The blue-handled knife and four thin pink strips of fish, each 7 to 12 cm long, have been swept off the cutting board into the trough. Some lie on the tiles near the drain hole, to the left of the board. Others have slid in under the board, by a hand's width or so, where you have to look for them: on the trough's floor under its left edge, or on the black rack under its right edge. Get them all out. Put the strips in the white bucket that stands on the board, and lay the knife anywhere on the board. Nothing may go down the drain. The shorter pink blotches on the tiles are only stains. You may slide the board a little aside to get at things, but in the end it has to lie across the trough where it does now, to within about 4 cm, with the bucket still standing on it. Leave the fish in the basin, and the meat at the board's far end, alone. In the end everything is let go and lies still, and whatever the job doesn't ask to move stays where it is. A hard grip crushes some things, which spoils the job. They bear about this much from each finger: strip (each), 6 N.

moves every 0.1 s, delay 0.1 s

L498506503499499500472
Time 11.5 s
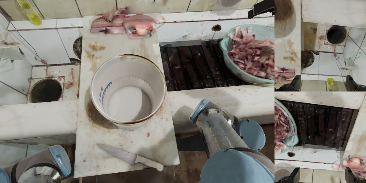C567 R610584359491587548402501479087 L397583318488587548402498480088

L497512506499499499472
L492530514497497498472
L488545522496496497490
L483565531494494496487
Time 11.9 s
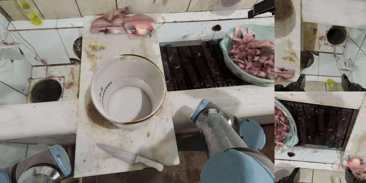C567 R610584359491587548402501479087 L396588320489588546402499478060

L479579538493493495500
L477589543492492494500
L476595545491492494500
L475599546491492494500
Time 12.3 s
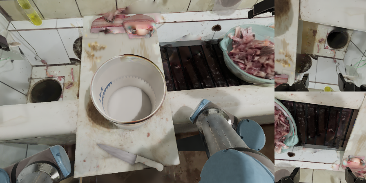C567 R610584359491587548402501479087 L391606330490591540404502472060

L475600546491491494500
L475601547491491494500
L475601547491491494500
L475601547491491493500
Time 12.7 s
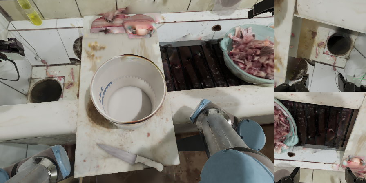C567 R610584359491587548402501479087 L385630342492594533406504465060

L475601547491491493500
L475599545491491494500
L475595544492491494500
L478583539493492495500
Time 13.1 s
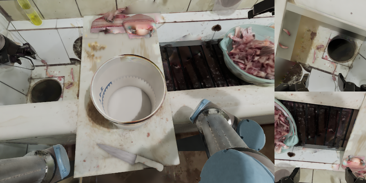C567 R610584359491587548402501479087 L379654353495597525409506458060

L480573534494493495500
L485556526495495497500
L488542520496496497500
L492526513498498498500
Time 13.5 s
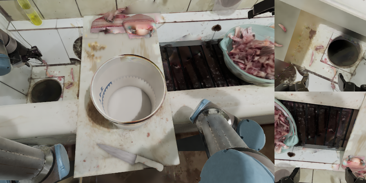C567 R610584359491587548402501479087 L375671360498598520412507453060

L495515508
L497508505
L498504503
L499502502
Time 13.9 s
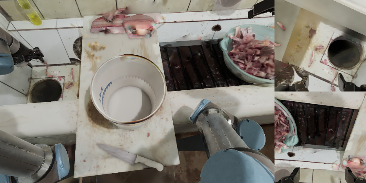C567 R610584359491587548402501479087 L374674362498598519413508452060

hold
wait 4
L498505501500499501500
L496511503500497502500
L490529508501494504500
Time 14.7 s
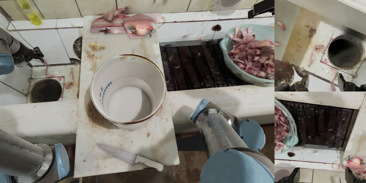C567 R610584359491587548402501479087 L373675363498598519413508452060

L486546512502490506500
L480566518504486508500
L475581522505483509500
L471592525506481510500
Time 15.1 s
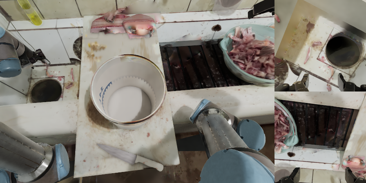C567 R610584359491587548402501479087 L369687366491597521417504444060

L468597527506480510500
L465599529506480509500
L463599531506480508500
L460598534505481505500
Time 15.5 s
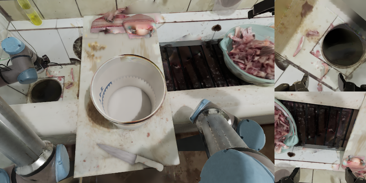C567 R610584359491587548402501479087 L361710373480595523428501431060

L458597535505482504500
L456592536504484501500
L455587536504486500500
L459575533503488499500
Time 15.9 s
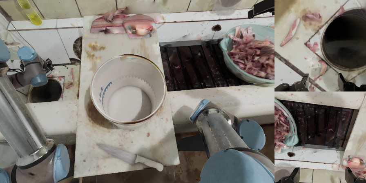C567 R610584359491587548402501479087 L350733382474594524438503421060

L463565529502491498500
L471549522501493498500
L479536517501495498500
L487524510500497498500
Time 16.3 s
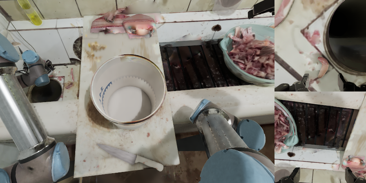C567 R610584359491587548402501479087 L342747389473593523445505417060

L493514506
L496508502
L498504501
L499503500
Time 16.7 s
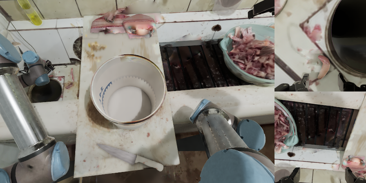C567 R610584359491587548402501479087 L340750391474594523446506416060

hold
hold
hold
hold
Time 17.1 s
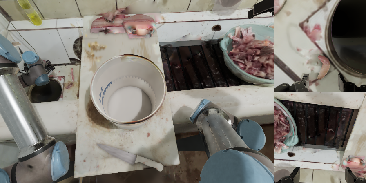C567 R610584359491587548402501479087 L340751391474594523446506416060

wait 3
L499504501501500502500
L497509502502501503500
L496515503502501503500
L495520504502502503500
L496523504502501502500
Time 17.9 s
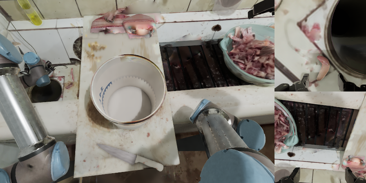C567 R610584359491587548402501479087 L339753391472593524445506416060

L497524504
L498522503
L498520502
L498514501
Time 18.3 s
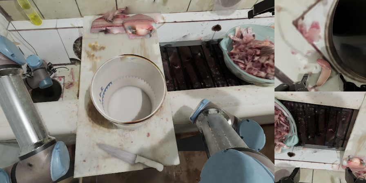C567 R610584359491587548402501479087 L339759392472593525445506417060

L499509501
L499505501500500501470
L499503501500500501470
L499502501500500501470
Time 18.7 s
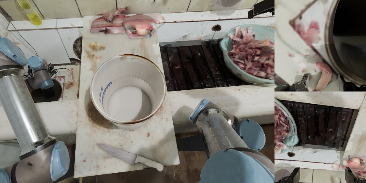C567 R610584359491587548402501479087 L338761392471592525445506417060

hold
L501501501500501500485
L501500500
L501496500
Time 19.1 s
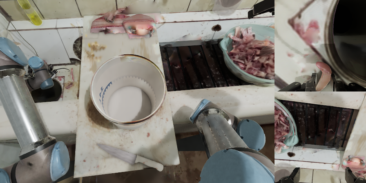C567 R610584359491587548402501479087 L338761392471592525445505417030

L502491500
L507484503
L513476506
L518472510
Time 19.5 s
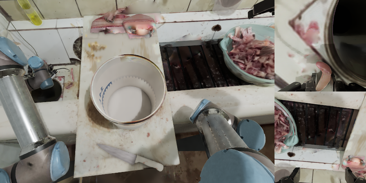C567 R610584359491587548402501479087 L339760392471592525444505417030

L521471511
L519476510
L516480509
L511486506
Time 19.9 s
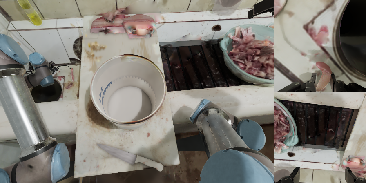C567 R610584359491587548402501479087 L344754395471592525444506417030

L506491504
L503494502
L501496501
L500497500
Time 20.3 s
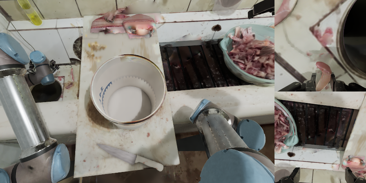C567 R610584359491587548402501479087 L345752396471592525444506417030

L500497500
L500498500
hold
hold
hold
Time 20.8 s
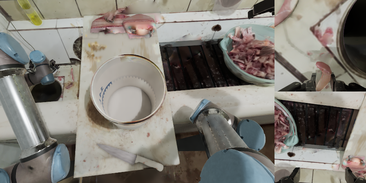C567 R610584359491587548402501479087 L346751396471592525444506417030

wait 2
L504495498499500499500
L508490496
L520475491496500496500
L530462486494500494500
L543446480492500492500
L553433476490500490500
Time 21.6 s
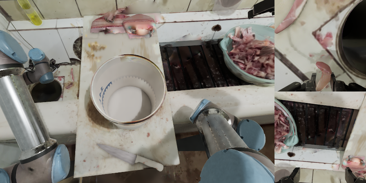C567 R610584359491587548402501479087 L351745393475594522445505417030

L560425472489499489500
L565419470488499488500
L567417467488499488500
L568416466488500488500
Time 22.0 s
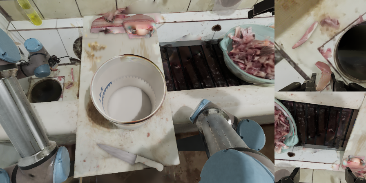C567 R610584359491587548402501479087 L365726387483598513445502416030

L567416464489500490500
L567416462490500491500
L566416460492500492500
L566416459493500494500
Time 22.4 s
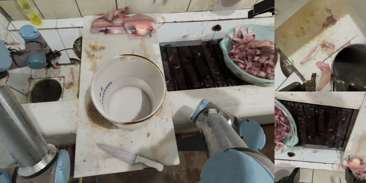C567 R610584359491587548402501479087 L381706379492600504445499416030

L565417457494500495500
L564418456495500497500
L563418454496500498500
L563419453497500499500
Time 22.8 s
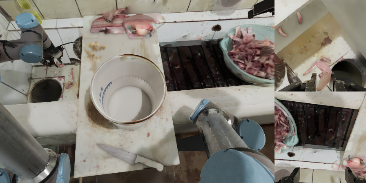C567 R610584359491587548402501479087 L397686369495600499445497416030

L563419452
L563419451
L562420451498500500500
L562420451
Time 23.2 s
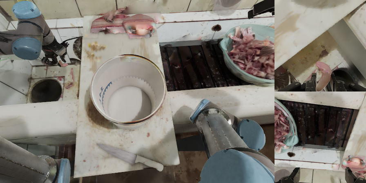C567 R610584359491587548402501479087 L412666357496600498445496416030

L562420451
L562418452
L562418452499500500500
L562418452
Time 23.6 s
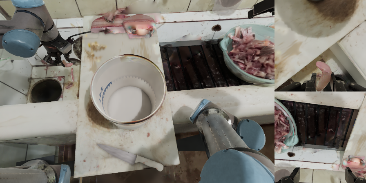C567 R610584359491587548402501479087 L427647346496600496445495416030

L562418452498500501500
L562418452
L562418452
L561418452
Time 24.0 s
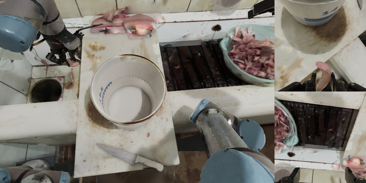C567 R610584359491587548402501479087 L442627334495600495445493417030

L562419452498500500500
L563420452
L571434451498500501500
L579447450
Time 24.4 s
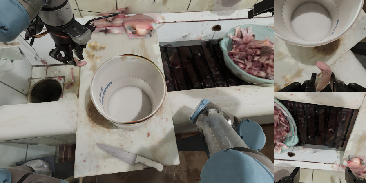C567 R610584359491587548402501479087 L457608323495600494445492417030

L586478454497500502500
L590505459497500502500
L585535465497500503500
L580557470497500503500
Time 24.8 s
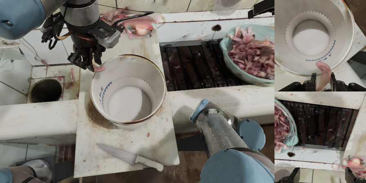C567 R610584359491587548402501479087 L477603312493599492446489417030

L564577477497500504500
L549592482497500506500
L530602487497500507500
L514608492498500508500
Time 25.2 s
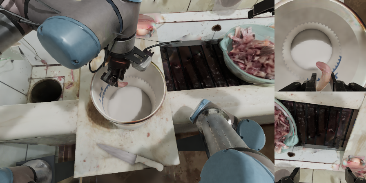C567 R610584359491587548402501479087 L492622307489599489446485417030

L502611495498500509500
L495613497497501509500
L490610499496501510500
L487606500495500511500
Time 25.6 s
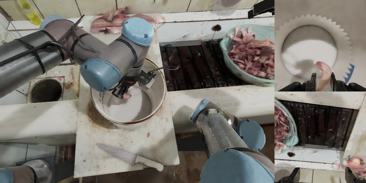C567 R610584359491587548402501479087 L493648306482598487447480418030

L486593500495500510500
L487581501495500510500
L489562501496500508500
L492547501496500506500
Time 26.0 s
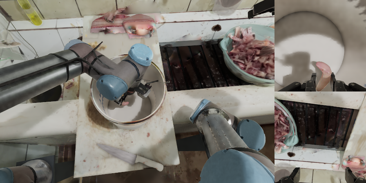C567 R610584359491587548402501479087 L490670306474595484449472419030

L495531500497500504523
L497520500498500502523
L498512500499500501523
L499507500500500501522
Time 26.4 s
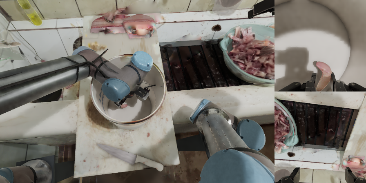C567 R610584359491587548402501479087 L489676306471594482450469419045

L499504500500500501508
L499503500
L499502500
hold
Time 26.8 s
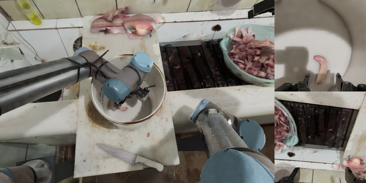C567 R610584359491587548402501479087 L489677306470594482450469419053

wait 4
L504494499501500497500
L508488498502499494500
L516469496504499488500
L524452495506498482500
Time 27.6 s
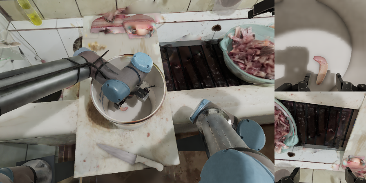C567 R610584359491587548402501479087 L490676306473595482450470419053

L526430495507498480490
L527413496508498479490
L518401498507498485490
L510393501506499491490
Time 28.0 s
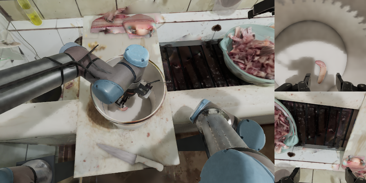C567 R610584359491587548402501479087 L496660305489599488447483417044

L495389506504499498500
L482389510502499502500
L464395516501499503500
L449402521501499503500
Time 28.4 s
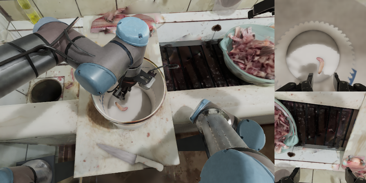C567 R610584359491587548402501479087 L494634307490599490448487416043

L433416527501499501500
L421427531501499499500
L412451538501498497500
L407471543501498496500
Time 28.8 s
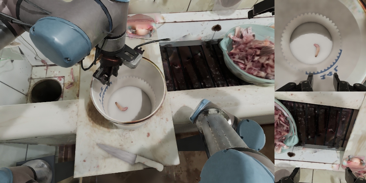C567 R610584359491587548402501479087 L478614313490599491448487415043

L410502547501497496500
L414527549501497497500
L421548550501497498500
L426561550501497499500
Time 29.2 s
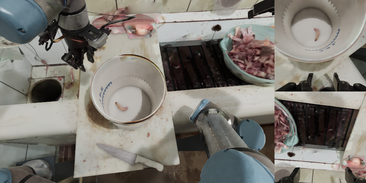C567 R610584359491587548402501479087 L457616325493599491450489414043

L429570550501497499500
L431575550500497500500
L432577550500497500500
L432578549500496500500
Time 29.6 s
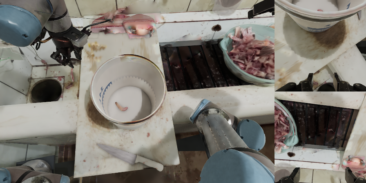C567 R610584359491587548402501479087 L441632337494599492452490413043

L432578549501496499500
L432579549501496499500
L434580549501497499500
L436582548500497498500
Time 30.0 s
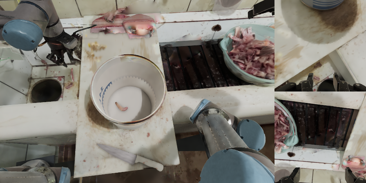C567 R610584359491587548402501479087 L424651349495600492455490411043

L441587544499496496500
L446591541498496494500
L456598534497495491500
L464603528495495489500
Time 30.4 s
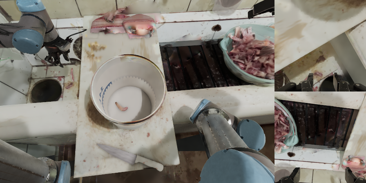C567 R610584359491587548402501479087 L411672360498600491457491410043

L477607520494495485500
L486609515493494483500
L496611508492494480500
L504611503491494478500
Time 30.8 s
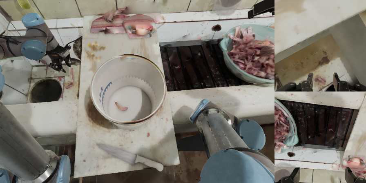C567 R610584359491587548402501479087 L406698365511598485460491409043

L510612499491494476500
L515611497491494475500
L528607498491494474500
L539603499491494473500
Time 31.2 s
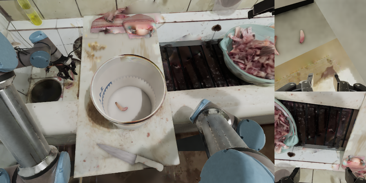C567 R610584359491587548402501479087 L409725364531593479462491408043

L559586501492495472500
L576571504493496472500
L588547506495497474500
L596528507497498477500
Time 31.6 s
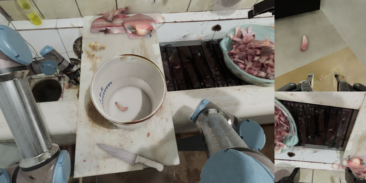C567 R610584359491587548402501479087 L423746365552581475464494407043

L589512508499499481500
L580502507500499485500
L562497506500500489500
L546496505500500492500
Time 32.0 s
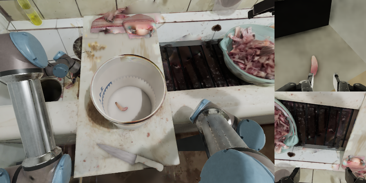C567 R610584359491587548402501479087 L444749366564572474465498406043

L529496504500500495500
L517498503
L509499502
L505499501
